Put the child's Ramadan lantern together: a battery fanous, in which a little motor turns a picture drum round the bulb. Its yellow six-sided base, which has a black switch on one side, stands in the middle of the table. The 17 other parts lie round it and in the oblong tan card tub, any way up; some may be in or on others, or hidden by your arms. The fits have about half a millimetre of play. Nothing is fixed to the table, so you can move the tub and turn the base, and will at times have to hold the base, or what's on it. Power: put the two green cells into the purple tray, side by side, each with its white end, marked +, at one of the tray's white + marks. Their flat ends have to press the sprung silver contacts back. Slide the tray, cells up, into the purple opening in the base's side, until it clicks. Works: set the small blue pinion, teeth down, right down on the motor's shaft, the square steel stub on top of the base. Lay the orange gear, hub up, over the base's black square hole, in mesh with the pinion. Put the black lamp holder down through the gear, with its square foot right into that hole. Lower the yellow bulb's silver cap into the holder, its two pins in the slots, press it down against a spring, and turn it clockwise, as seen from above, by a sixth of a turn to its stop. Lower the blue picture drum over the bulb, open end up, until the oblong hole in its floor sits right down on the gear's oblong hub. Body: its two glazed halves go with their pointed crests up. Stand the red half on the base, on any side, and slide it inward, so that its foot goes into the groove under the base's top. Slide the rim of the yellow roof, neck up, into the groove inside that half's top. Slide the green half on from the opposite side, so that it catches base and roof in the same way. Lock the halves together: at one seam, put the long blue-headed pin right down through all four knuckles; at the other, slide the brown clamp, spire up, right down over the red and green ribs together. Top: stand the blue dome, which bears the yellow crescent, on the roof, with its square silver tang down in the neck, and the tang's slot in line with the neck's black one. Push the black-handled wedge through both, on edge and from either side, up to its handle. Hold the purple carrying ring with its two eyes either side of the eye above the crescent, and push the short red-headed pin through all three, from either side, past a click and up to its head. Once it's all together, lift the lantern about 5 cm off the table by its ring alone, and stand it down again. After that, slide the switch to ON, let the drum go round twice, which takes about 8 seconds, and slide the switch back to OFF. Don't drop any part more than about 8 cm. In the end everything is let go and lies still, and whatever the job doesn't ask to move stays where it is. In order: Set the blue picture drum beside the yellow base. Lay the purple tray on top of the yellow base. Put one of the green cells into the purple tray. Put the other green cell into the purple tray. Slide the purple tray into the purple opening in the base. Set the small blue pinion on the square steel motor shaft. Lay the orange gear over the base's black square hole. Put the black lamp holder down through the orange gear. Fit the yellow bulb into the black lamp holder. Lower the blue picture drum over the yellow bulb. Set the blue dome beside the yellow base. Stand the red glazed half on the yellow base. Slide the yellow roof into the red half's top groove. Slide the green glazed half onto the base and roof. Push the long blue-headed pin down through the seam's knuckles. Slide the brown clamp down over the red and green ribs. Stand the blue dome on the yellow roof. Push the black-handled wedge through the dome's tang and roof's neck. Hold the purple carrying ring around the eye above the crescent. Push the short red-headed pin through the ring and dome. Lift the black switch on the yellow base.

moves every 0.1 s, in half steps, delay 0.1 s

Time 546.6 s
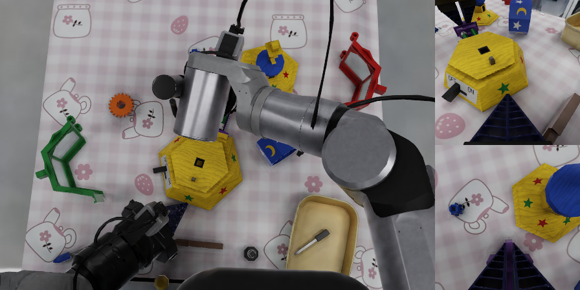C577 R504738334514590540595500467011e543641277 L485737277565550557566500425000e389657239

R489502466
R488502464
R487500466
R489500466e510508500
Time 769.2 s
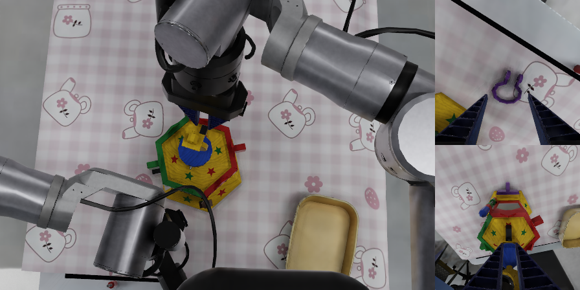C577 R494693304495599488595500468020e549617279 L470739259501600493411497454064e412642273

L500510502
L500506500
L500506500
L500508502
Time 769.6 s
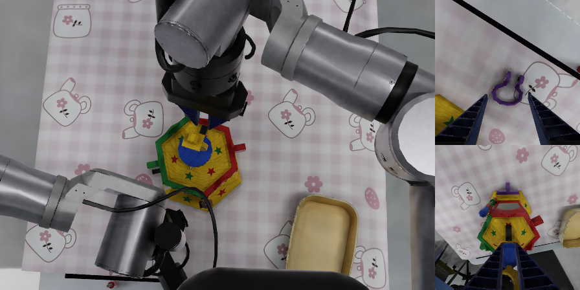C577 R494693304495599488595500468020e549617279 L470740260501600493411498454064e413642273

L500506502
L500502502
L500500500500498500460
L500500500500498500460
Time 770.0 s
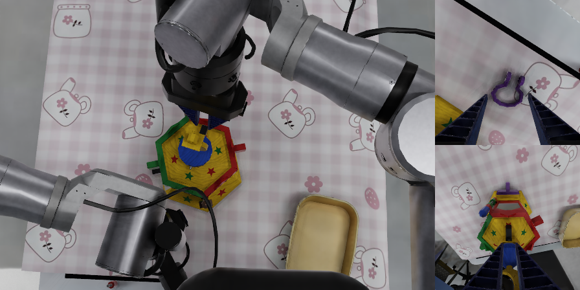C577 R494693304495599488595500468020e549617279 L470741260501600493411498454057e413642273

L500500502500500500460
L500500502500500500460
L500500502500500500460
L500500502500498502460
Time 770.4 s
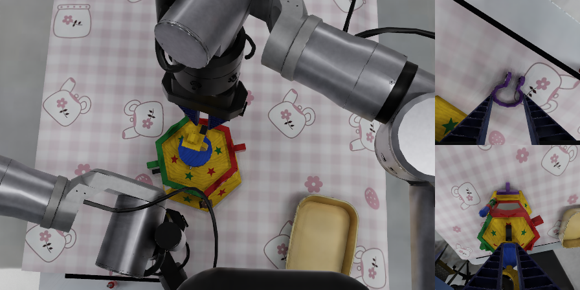C577 R494693304495599488595500468020e549617279 L470741260501600493411498454047e413642273

hold
hold
hold
hold
R502496502 L500492502
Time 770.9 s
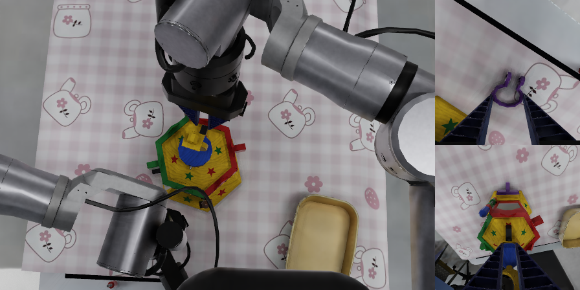C577 R494693304495599488595500468020e549617279 L470741260500600493411497454047e413643273

R503492507 L500484502
R517504521 L501456504
R529520535 L501434504
R523518524 L503456507
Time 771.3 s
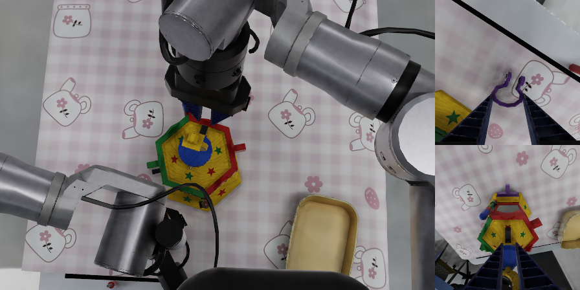C577 R496693307495599488595501468020e549617279 L470735260500600492412496453047e412639274

R523524524 L503456507500498498490
R527536531 L501438506498496498490
R531540533 L504436513502496498490
R522530526 L504436511500484500490
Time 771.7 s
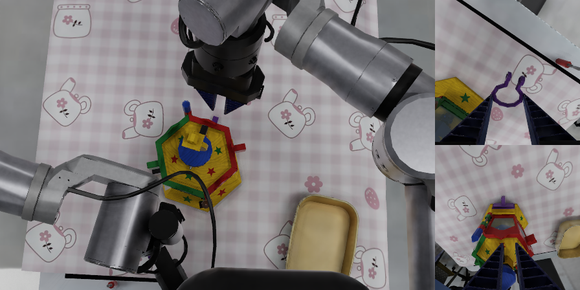C577 R501699312495599488595501468020e549621279 L470724260501600491413496451047e410631274

R519524523 L506432511496474499490
R512514514 L509434518498468500490
R505506505 L509438518498464500490
L510440516496462499490
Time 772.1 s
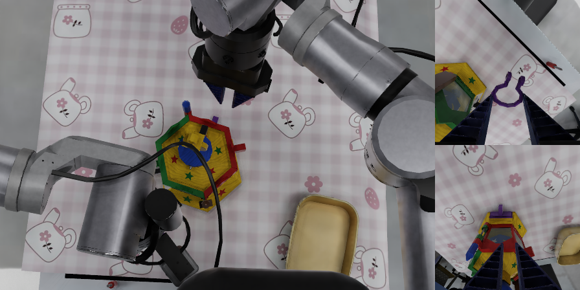C577 R504703316495599487595501467020e548624279 L471711262502599488425493434047e409623273

L507440517496462499490
L507440517496462499490e488482488
L507440517496462499490e487484490
L510444516494464499490
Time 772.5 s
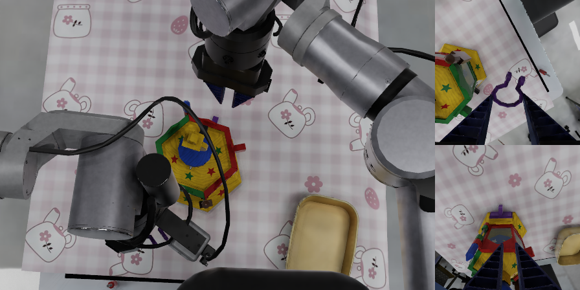C577 R504703316495599488595501467020e548624279 L472698264506599484447490416047e407617271

L510444516494464499490
L508452515494462499490
L506460515492462501490
L506464513490464500490
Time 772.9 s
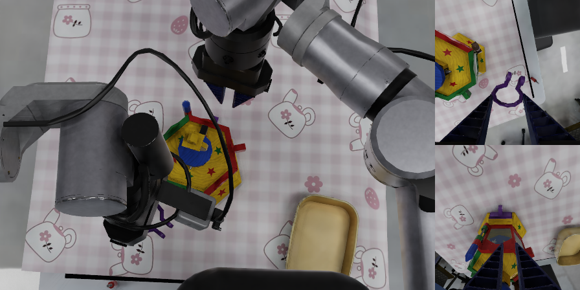C577 R504703316495599488595500468020e548624279 L474688266510598481472484405047e406613269

L508466515490464500490
L508468515489464502490e498502500
L508468515489464502490e498504500
L508468511488464500490
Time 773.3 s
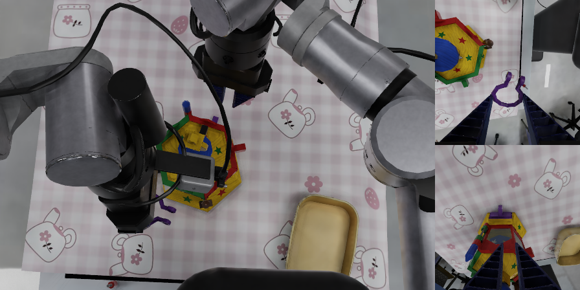C577 R504703316495599488595500468020e548624279 L475681269515596476499476403047e405612268

L506468511490462500490
L506468513490462500490
L506468513488464500490
L506470513486466502490
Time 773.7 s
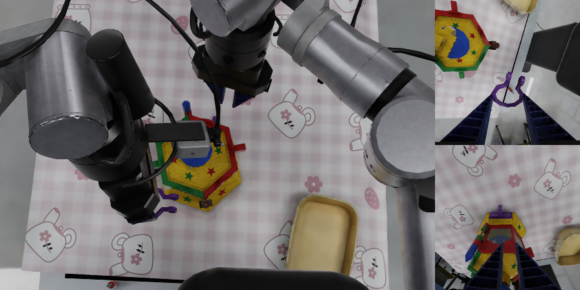C577 R504703316495599488595500468020e548624279 L476676270521594472523468408047e405611267

L506474513486466502490
L506476513484466501490
L504476511481466503490
L504480511483468503490
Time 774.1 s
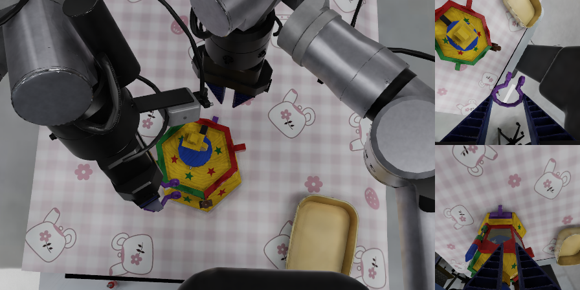C577 R504703316495599488595500468020e548624279 L478669273528590467548457424047e404610267

L504484511488474502490
L503486509490480500490
L501492504494490499490
L501494504496492501490
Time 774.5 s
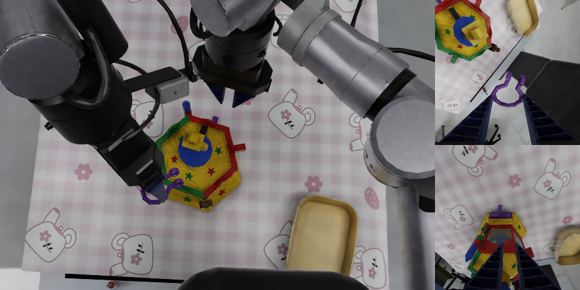C577 R504703316495599488595500468020e548624279 L479666274533587464560451437047e404610267

L501492504494488501490
L501490504492486501490
L501490504492486501490
L501492504494486501490
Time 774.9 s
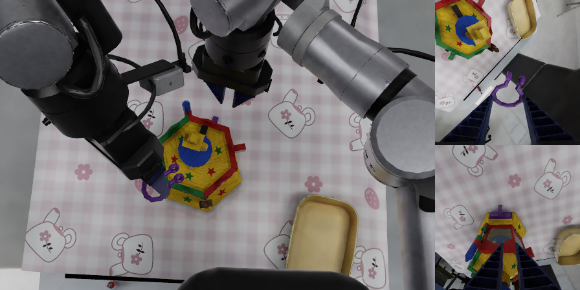C577 R504703316495599488595500468020e548624279 L480665275536585462566448445047e404609267

L499494504496492501490
hold
hold
hold
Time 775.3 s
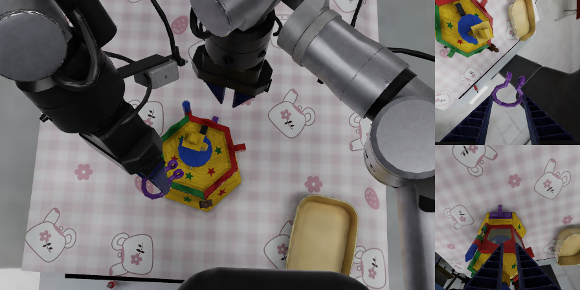C577 R504703316495599488595500468020e548624279 L480664276537585462568447450047e404609266

hold
L504490503492486501490
L507482507484470501490
L504482513479468503490
L504482513477470502490
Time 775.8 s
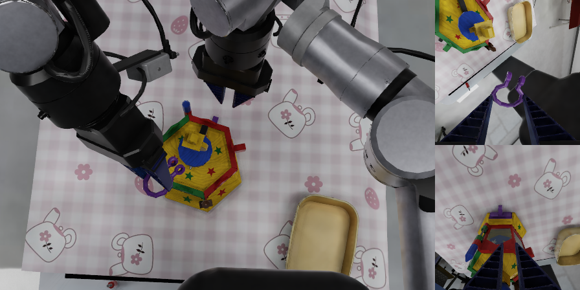C577 R504703316495599488595500468020e548624279 L480662276541582461574445461047e404609266

L506484511475470502490
L506486511475470502490
L504488511475470502490
L504488511476472500490
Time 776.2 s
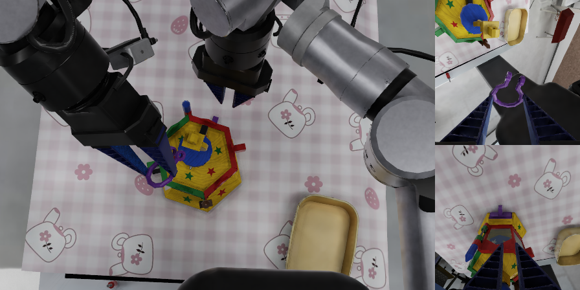C577 R504703316495599488595500468020e548624279 L482657278550575456581442492047e403610266

L506488513476470500490
L506486513473470502490
L504486513473472502490
L504488513473472502490
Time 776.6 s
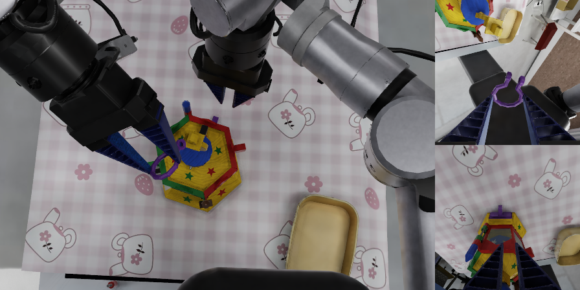C577 R504703316495599488595500468020e548624279 L483654280559566454580444520047e402611266

L504490513471472501490
L506492513471474501490
L506494513470476499490
L504496513470478499490e494528501
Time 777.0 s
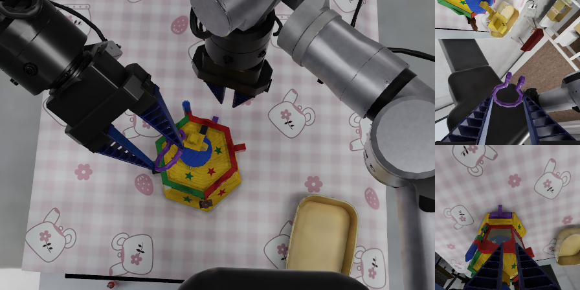C577 R504703316495599488595500468020e548624279 L485652282566558453575450544047e401612265

L504498513468478499490e492532501
L506494511468478497490
L506494513468478499490
L506494513470478499490
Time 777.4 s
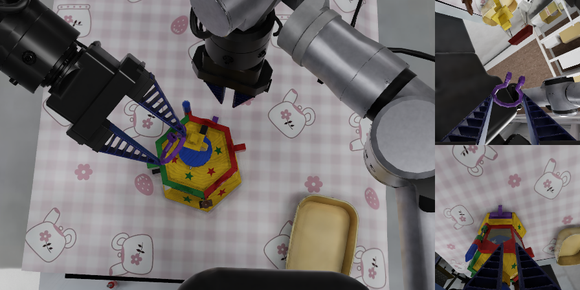C577 R504703316495599488595500468020e548624279 L486650284575546452565463566047e400617265

L506498513470478499490
L504502511468480499490e485536492
L504510511466482497490e489548494
L506512511466484495490
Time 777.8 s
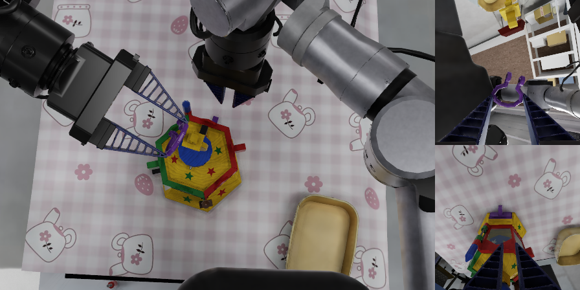C577 R504703316495599488595500468020e548624279 L488650287583533455552483584047e398623264

L506518513464484494490
L506522513463486492490
L506528513462486494490e499564494
L506526513464486494490e498568488
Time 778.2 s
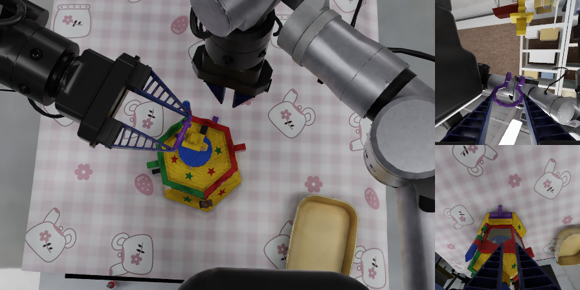C577 R504703316495599488595500468020e548624279 L489653289589517457543504590047e398631264

L506520515465486492490
L504520513467486493490
L503516507480492497490
L502516502488496498490e502540488
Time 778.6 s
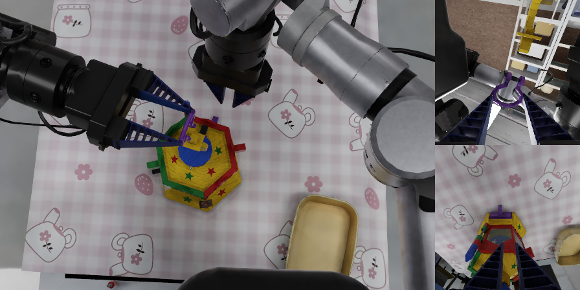C577 R504703316495599488595500468020e548624279 L490657292593503463535524591047e397641261

L501514504490496498490e504546486
L499512506490496496490
L499508504494496497490
L500508502494496499490
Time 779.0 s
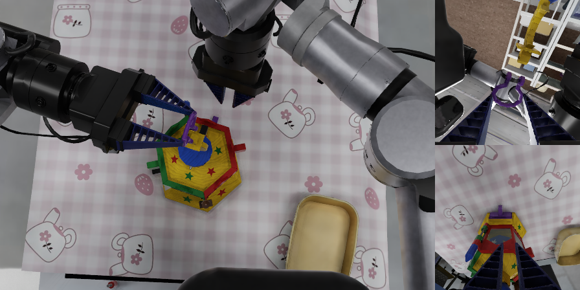C577 R504703316495599488595500468020e548624279 L491660293594499465533530589047e398648260

L500508502e504530490
L500510500e508536489
L500506502
L498504502
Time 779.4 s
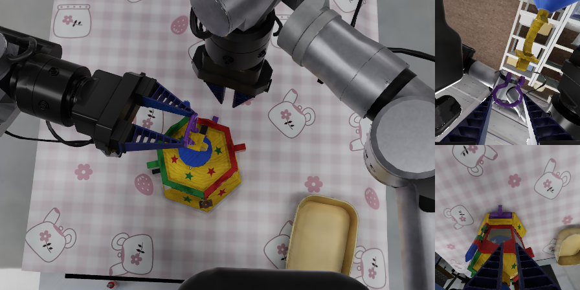C577 R504703316495599488595500468020e548624279 L491662293594498466532532589047e399652258

hold
Le505510497
Le504510499
hold
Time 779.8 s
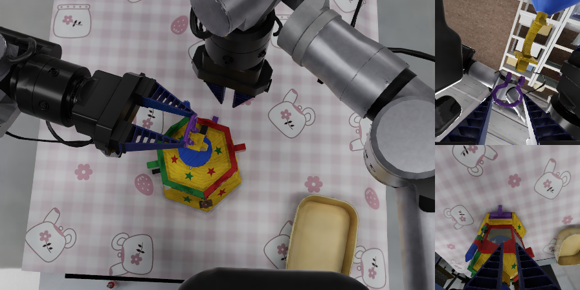C577 R504703316495599488595500468020e548624279 L491662293594498467532532589047e399653258

hold
hold
L500506502498500500490
L502512502
L502516502498498502490
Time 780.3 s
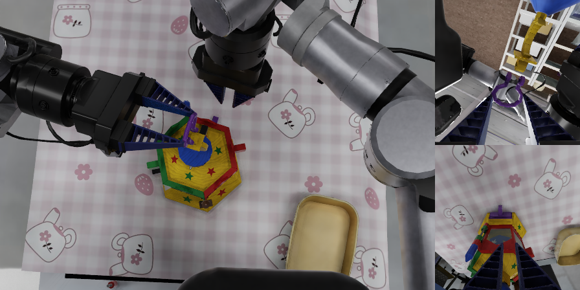C577 R504703316495599488595500468020e548624279 L491662293594498467532532589047e399654258

L500516500
L500512500e507520493
L500510500e509522495
L500506502
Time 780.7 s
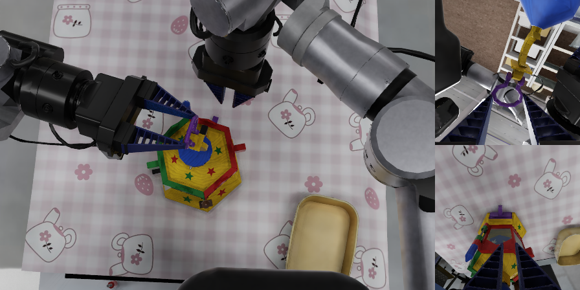C577 R504703316495599488595500468020e548624279 L491665293594498467532533589047e400657257

L500508500
L500510500
L500510500
L500506500
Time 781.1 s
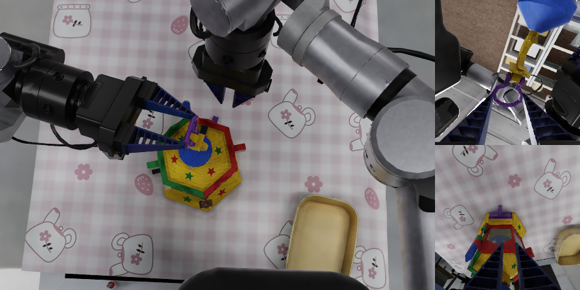C577 R504703316495599488595500468020e548624279 L491667293595498468531533589047e401658257

hold
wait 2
R506488491502494502500
R509476481501490504500
R518452464503478509500
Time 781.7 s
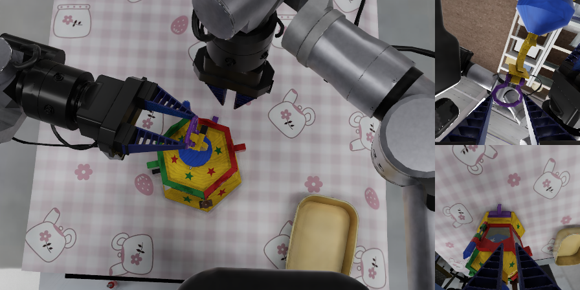C577 R504702315495599488595501469020e550623280 L491667293595498468531533589047e401658257

R522434449504470513500
R524428441504466515500
R520432436503462517500
R507450444505462517500
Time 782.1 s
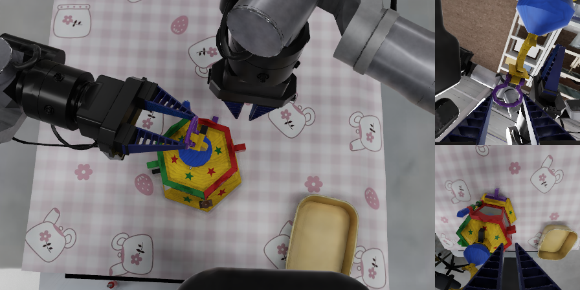C577 R510689305488599489599511491020e568615278 L491667293595498467531533589047e401658257

R496466451505464517500
R483486453503466519500
R478496458505466521500e531524495
R474500457505466521500e529528495
